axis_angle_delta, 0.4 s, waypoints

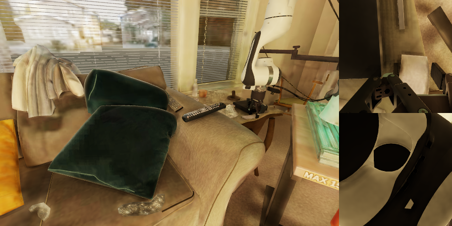R 309 -293 11, -2 -4 -100, -79 62 -1, 52. Camera 224 786 462, 51 -75 -42, -83 -56 0

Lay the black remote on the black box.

position: -0.1 0.1 1.3; rotation: -0.29 0.78 -0.56 0.1; gripper: 5.6
